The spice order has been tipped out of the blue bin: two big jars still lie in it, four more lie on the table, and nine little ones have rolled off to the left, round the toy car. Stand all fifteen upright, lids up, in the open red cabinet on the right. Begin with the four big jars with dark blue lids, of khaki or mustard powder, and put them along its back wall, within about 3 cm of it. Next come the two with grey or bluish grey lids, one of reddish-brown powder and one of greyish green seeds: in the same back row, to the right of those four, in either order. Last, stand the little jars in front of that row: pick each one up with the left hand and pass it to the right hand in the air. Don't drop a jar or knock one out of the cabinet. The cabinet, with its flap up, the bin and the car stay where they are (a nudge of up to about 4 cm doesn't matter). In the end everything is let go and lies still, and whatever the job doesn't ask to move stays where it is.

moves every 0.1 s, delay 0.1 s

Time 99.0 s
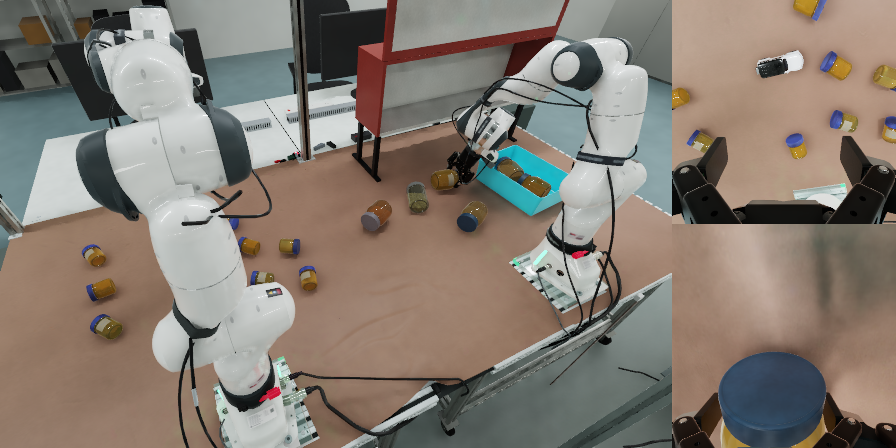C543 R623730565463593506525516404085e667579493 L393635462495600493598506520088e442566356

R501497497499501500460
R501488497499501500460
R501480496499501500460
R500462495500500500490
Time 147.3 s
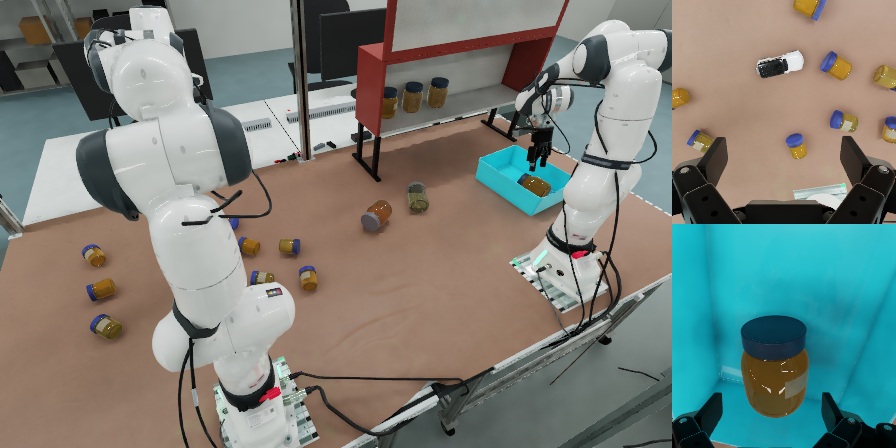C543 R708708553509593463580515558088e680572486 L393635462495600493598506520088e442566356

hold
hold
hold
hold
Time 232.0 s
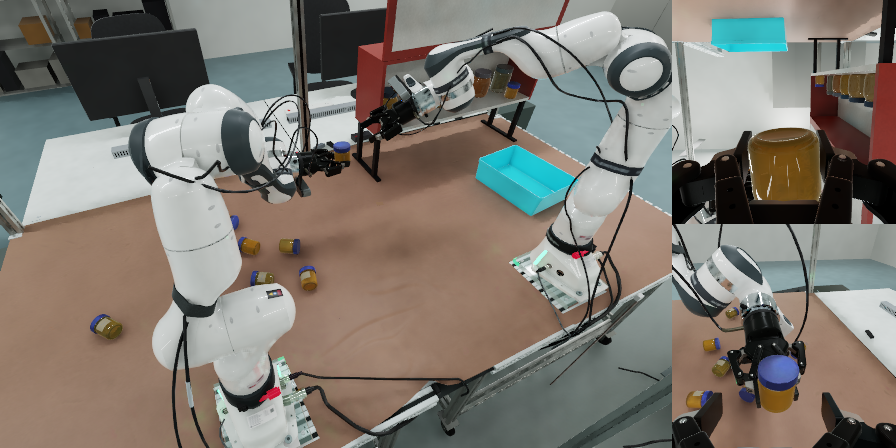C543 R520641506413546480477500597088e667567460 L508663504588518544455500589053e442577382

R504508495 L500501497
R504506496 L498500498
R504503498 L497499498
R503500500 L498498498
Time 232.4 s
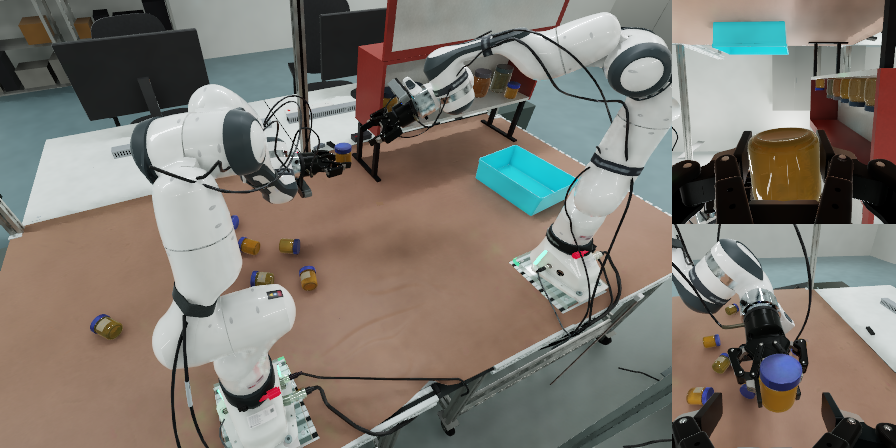C543 R520643505414547480477500597088e667567460 L508663504588519545455500589053e442577382

R502498501 L500498497
R502498501 L501498497
R501498500 L501498497
R501498499 L500499497
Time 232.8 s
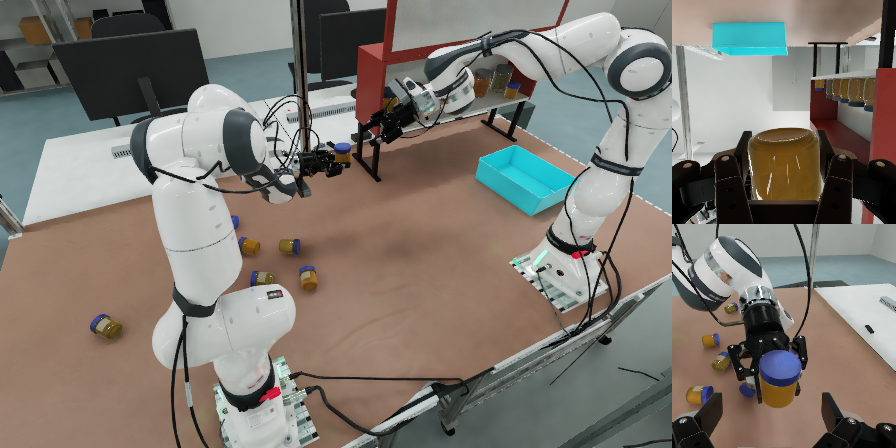C543 R520644506414547481478500598088e667567460 L508663504588519544455500589053e442577381

R501498498 L500499498
R501498498 L500500498
R501498498 L500501498
R501498499 L500501498
R501498499 L500501498
R501498499 L500501498
R501498499 L500501498
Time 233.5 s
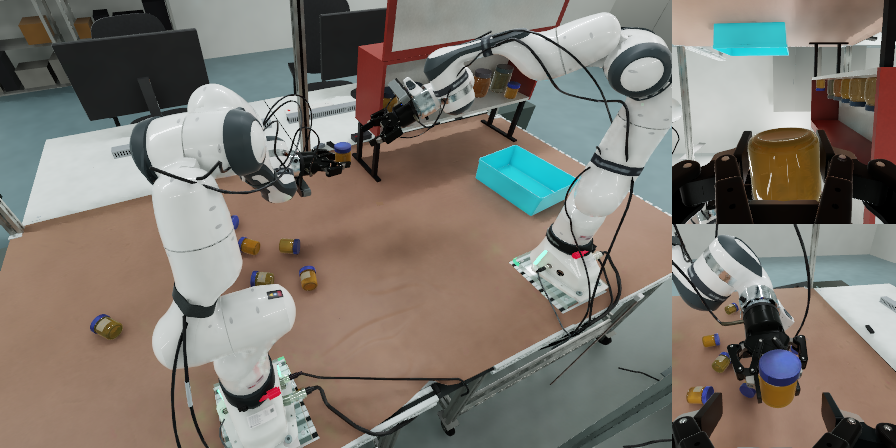C543 R520643505414547481478500598088e667567460 L508663504588519544455500589053e442576381

hold
hold
hold
hold
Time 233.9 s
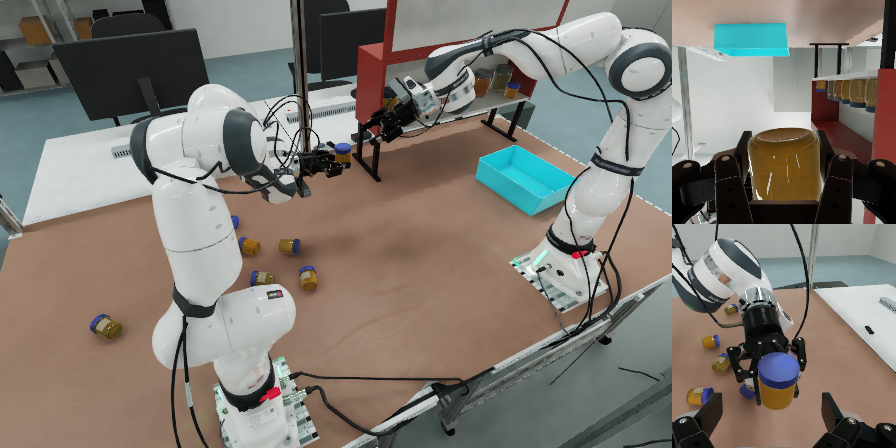C543 R520643505414547480478500598088e667567460 L508663503588520544455500589053e442576381

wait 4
R491509499498500499500
R482518498497500498500
R467526497496500496500
R452533496495500496500
R443530497497500496500
R439527500498500497500
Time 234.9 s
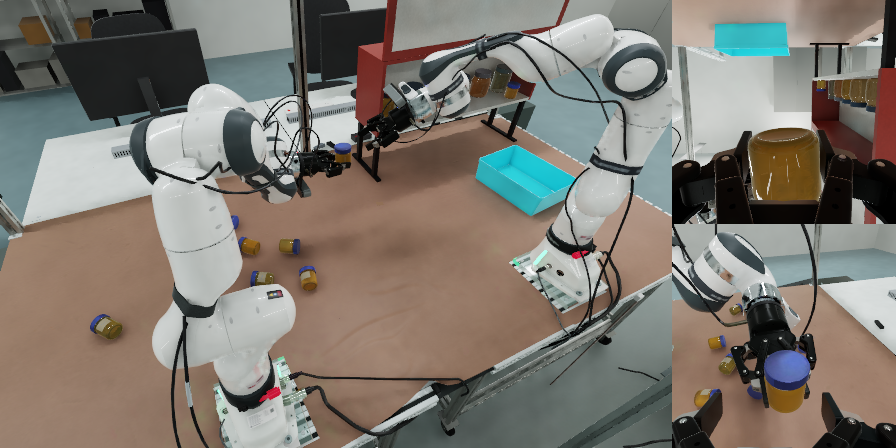C543 R516647502415548477477506597088e664568462 L508663503588520544455500589053e442576381

R446520502
R455514504
R468509507
R478506508502501499500
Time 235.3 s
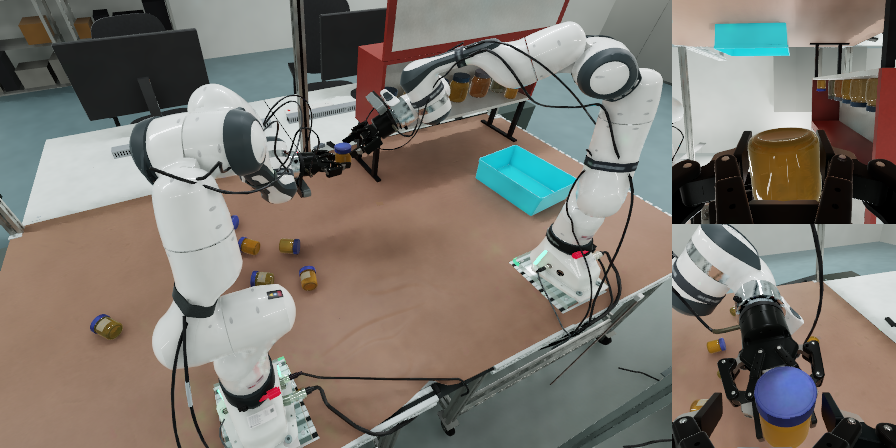C543 R504652500416548475477509597088e654573467 L508663503588520544455500589053e442576381

R484505508503501499500
R487506507503501499500
R488507506502501498500
R489508506
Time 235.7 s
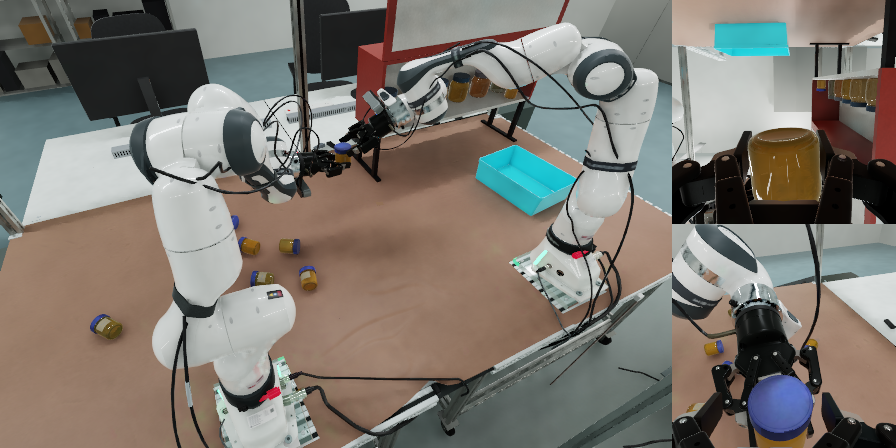C543 R502651500416549476477508597088e652574468 L508663503588520544455500589053e442576381

R490507505501501499460
R492506504501501500460
R497504504501500500460
R501501503501500500460
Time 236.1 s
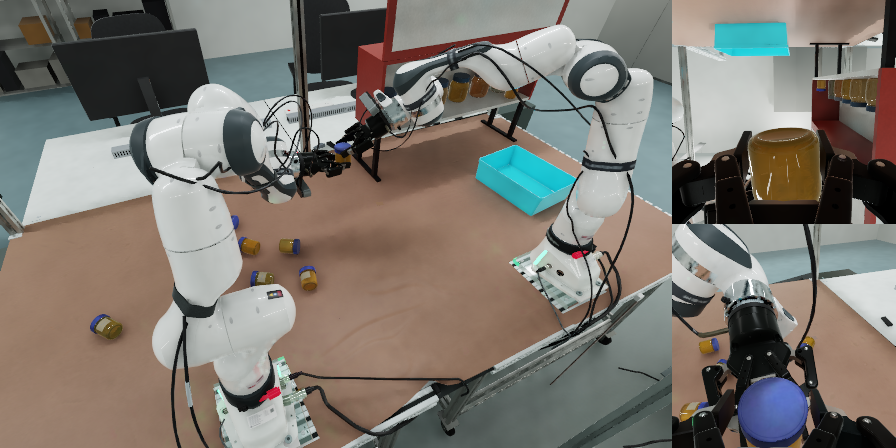C543 R500654501416550477478508597056e650575469 L508663503588520544455500589053e442576381

R503498502500500500460
R505498502500500500460
R505498502500500500460
R505498502
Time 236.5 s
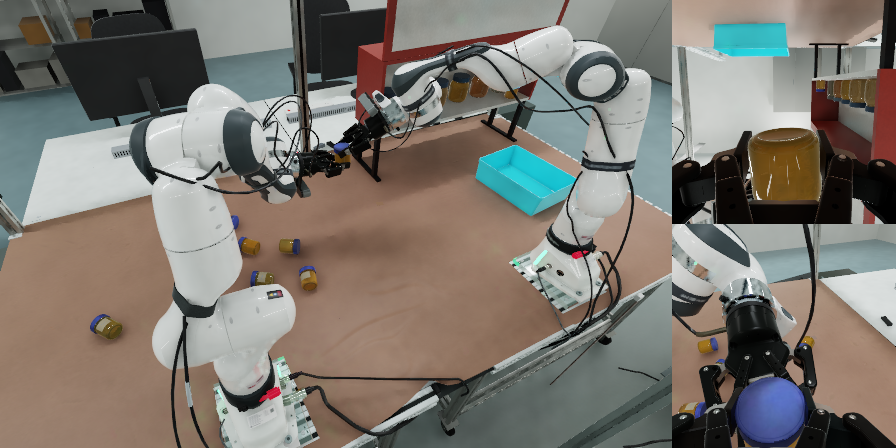C543 R499654501416550477478508597056e650575469 L508663503588520544455500589053e442576381

R505498502
R505498502
R505498502
R505498502
R505498502
R505498502
R505498502
R505498502
R505499501
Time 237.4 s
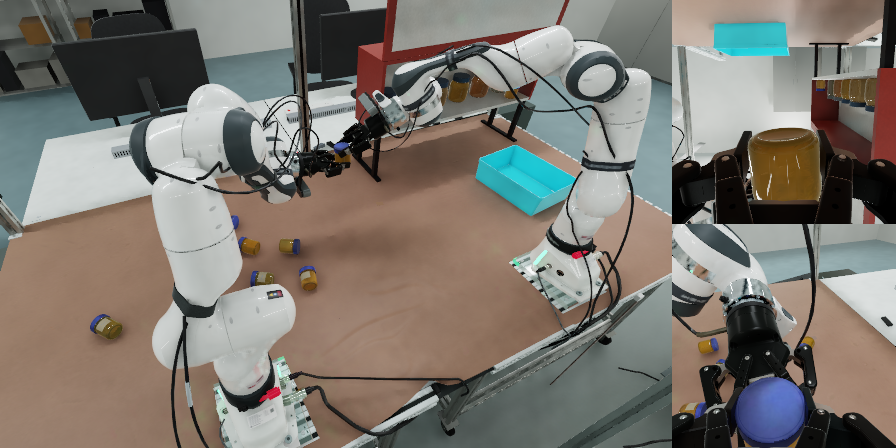C543 R500653501416550477478508597056e650575469 L508663503588519544455500589053e442576381

R504500501
R503500501
R503500501
R502500501
R502500501 L498501500500500500536
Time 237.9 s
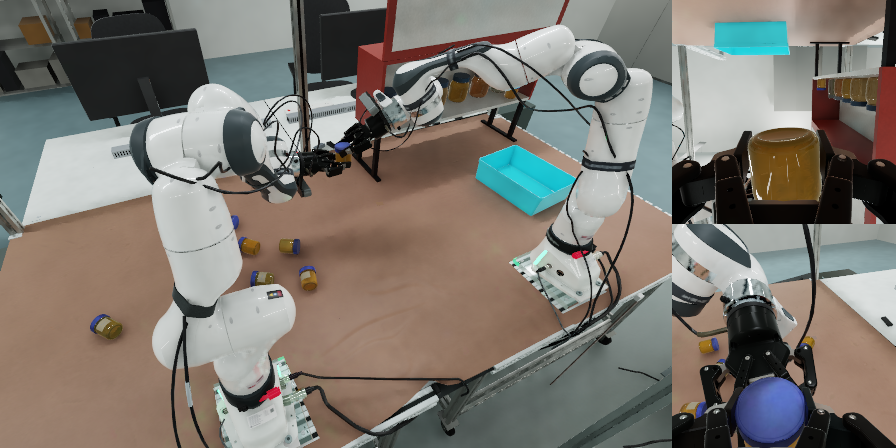C543 R500653501416550477478508597056e650575469 L509663503588519544455500589053e442576381

R502500501 L498501500500500500536
R502500502 L498501500500500500536
R501500499 L497503501500499500526
R498498493 L496504501500499501514
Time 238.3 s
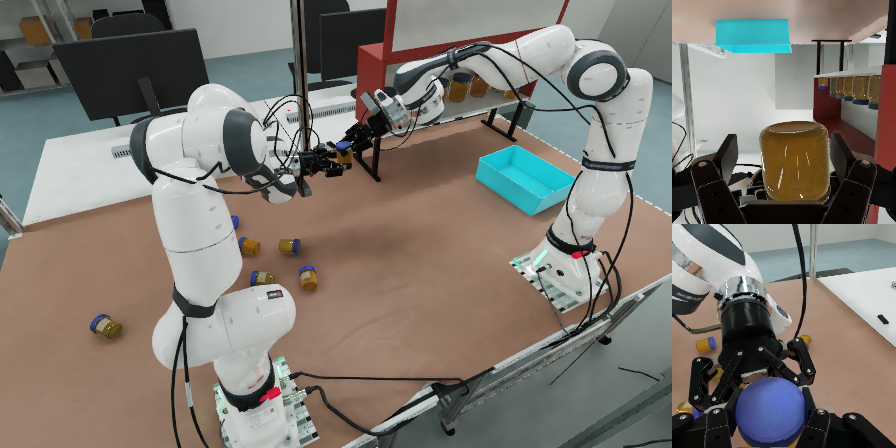C543 R502654504416550479480508598056e651575470 L509662503588518543456500590087e442576381

R497497489 L497504501
R497497489 L498504501
R497498492 L499504500
R498499496 L499503500
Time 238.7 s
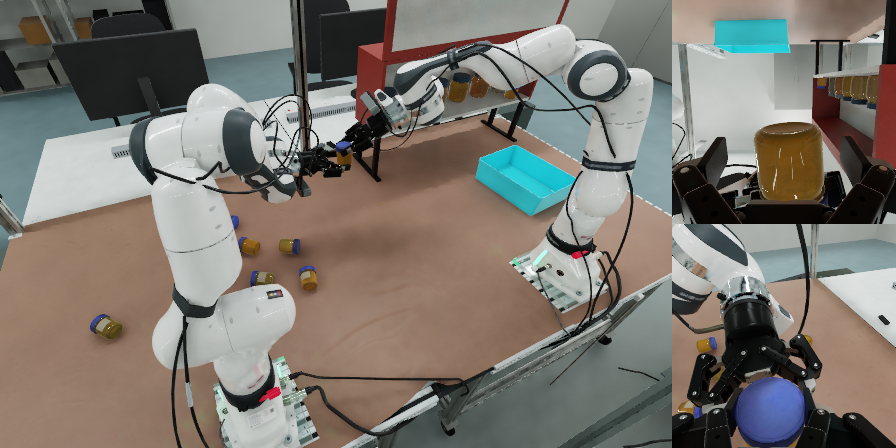C543 R501653502416550477478507597056e651575469 L508662503588518544456500590088e442576381

L499503501
R500501502 L499502501
R500501502 L500502501
R500501502 L500501501
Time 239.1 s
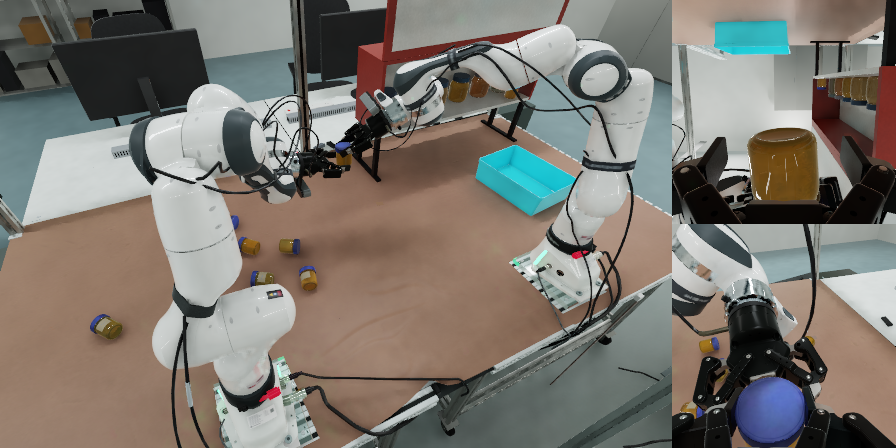C543 R501653501417550477478507597056e651575469 L508663503588519544455500589088e442576381

R510496505 L496500499
R520490508 L492498496
R539487518500502499490 L481496491
R555485525500504498490 L472493485
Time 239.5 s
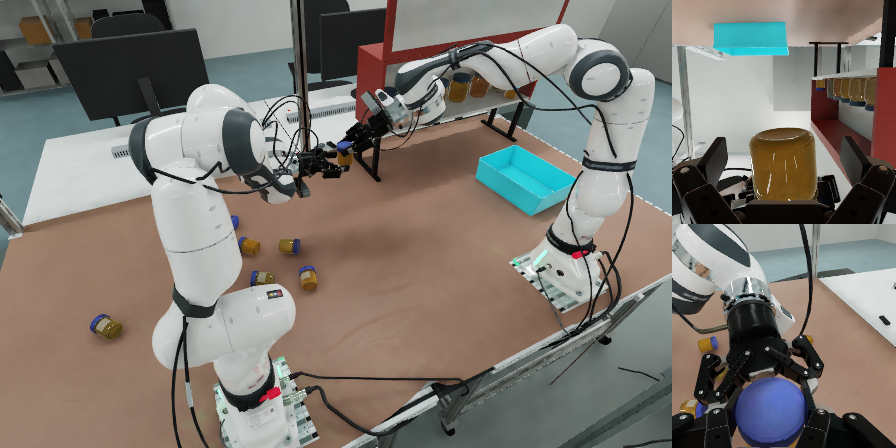C543 R504652503416550478479507597056e654573468 L506663503587519545454500589088e442576380

R572489538500508496490 L466495472502503506500
R583494545500511494490 L463499460505506512500
R588500550499514492490 L470508449508512523500
R588503551499516492490 L479516442511516530500
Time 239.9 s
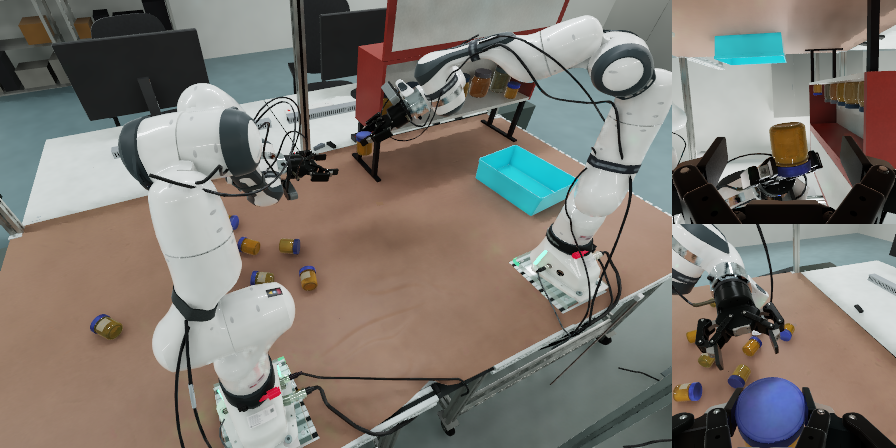C543 R525650518417555488490506599056e665568463 L495665497586526543458491590088e442573375

R586504551499517492490 L487521440512520534500
R584505551499518493490 L490526441512522536500
R582504553500519494490 L490529442512524536500
R582504554500520495490 L491531443512526535500
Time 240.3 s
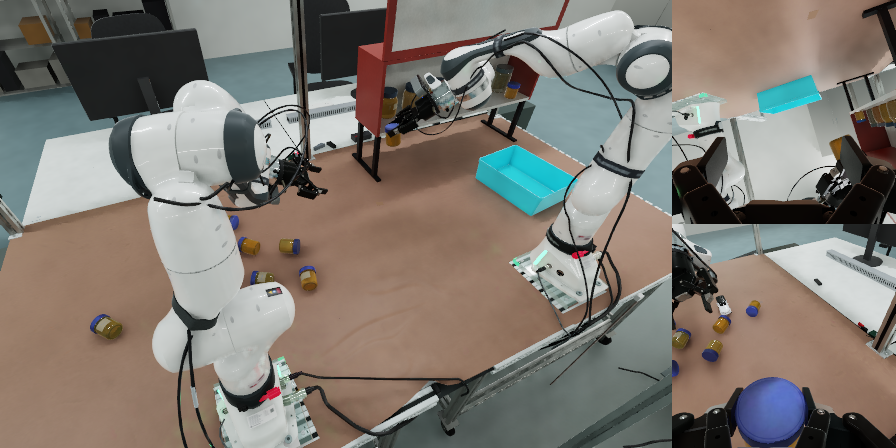C543 R550652536421561502508507599056e676565458 L491673480580551530485469594088e446569365

R581504555501521495490 L491533444512529534500
R580503556501522496490 L489534444511530533500
R580502556501522496490 L488534444510532532500
R579501557501522497490 L487533445509533531500
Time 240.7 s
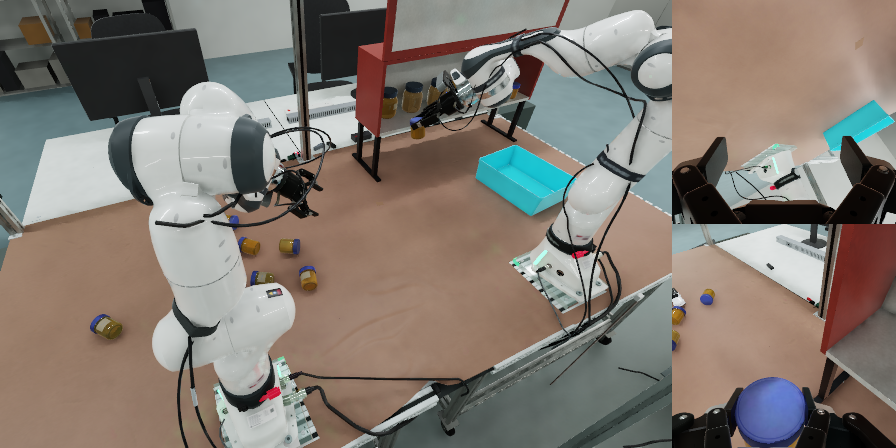C543 R575655553426564520530506595056e683564454 L487685464566574515525460588088e451566358

R579501558501523498490 L487530446508535529500
R579501558502523499490 L487527447507536528500
R579501558502523499490 L488523448505537527500
R578500558503524500490 L488520449504537527500
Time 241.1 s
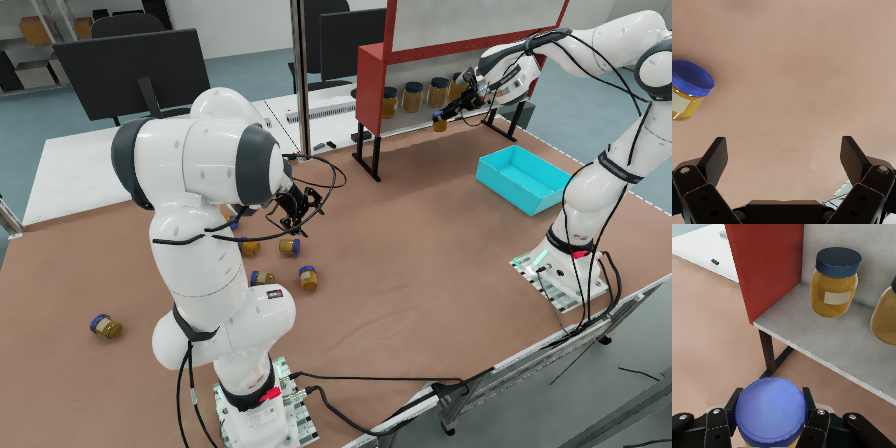C543 R600656571434566537552504585056e686564453 L483695448545589499565468569088e454566352

R578498558503524501490 L488519450502538525500
R577497559503524502490 L488519451500539524500
R577498560504523503490 L488527456498537521500
R578499562505523502490 L489535460497534519500
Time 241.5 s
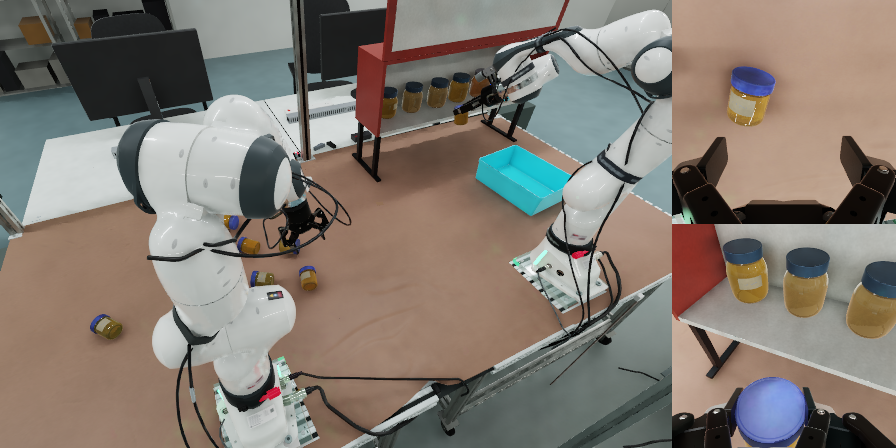C543 R626656587445565553571503571056e687564454 L480702433519597486592488538088e457565349

R578499566506522502490 L492539473497525513500
R579500569507521501490 L497542484498516508500
R579500570507521501490 L501532495499508503500
R581500571507521500490 L503521500499504501500
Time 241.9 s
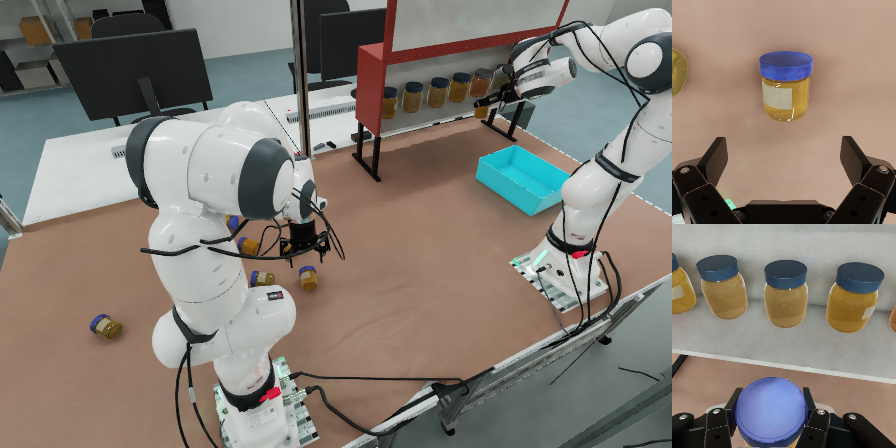C543 R648656599454560565583503556056e687565458 L477711426504598482598499518088e458566350

R582500572508520500490 L504511503
R582499572508520500490 L502503505
R581499575509519500490 L501500506
R578500579509518501490 L501499506
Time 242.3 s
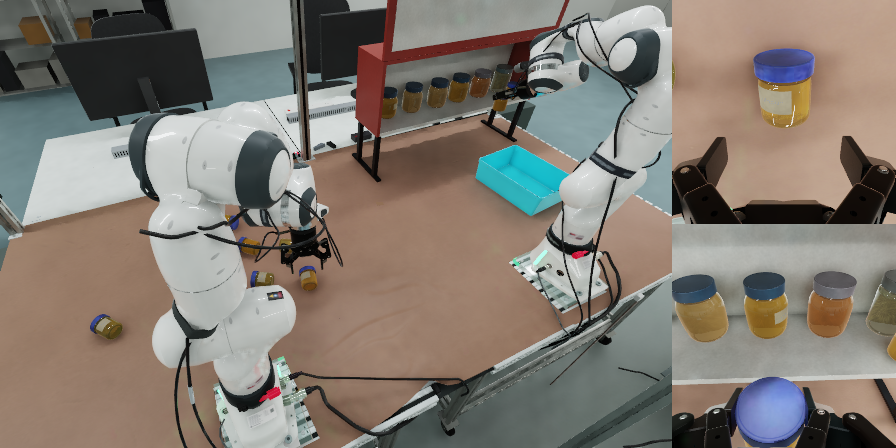C543 R677655618469554578594502535056e685567470 L477716425504598481599499516088e456566355

R560502589508515501490 L502499506
R544505599507512500490 L503499505
R518510602505508499490 L503500503
R498516601503505499490 L503501501
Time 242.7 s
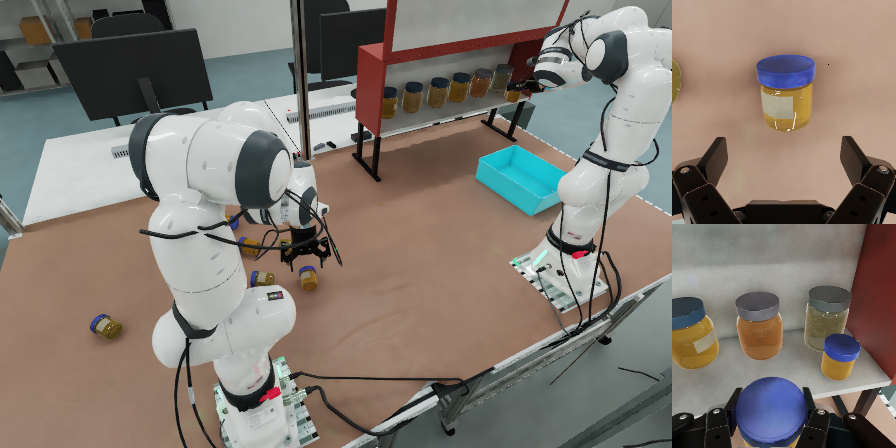C543 R693653638479548585597501524056e682573485 L477715426503598482599500516088e456566355

R488518588502503499490 L503502499
R487518574 L502501499
R492513551
R497508533
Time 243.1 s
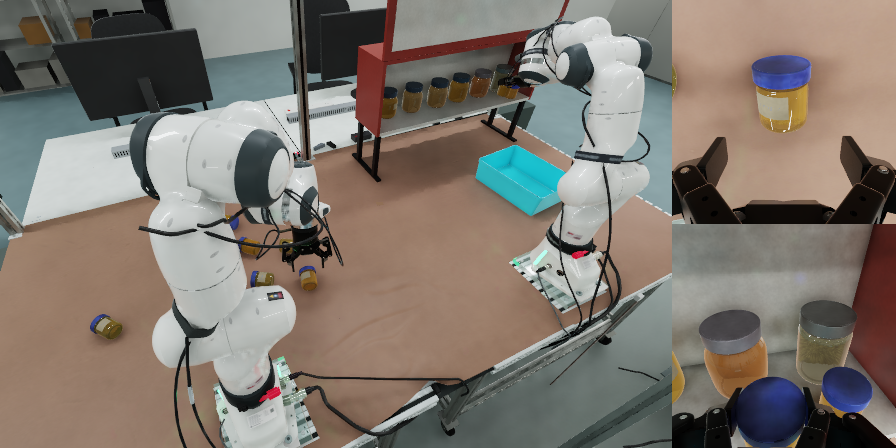C543 R690657657480547586598501522056e678582500 L478715426503598482599500516088e456566356

R500503519
R503500512
R503500510
R502502509
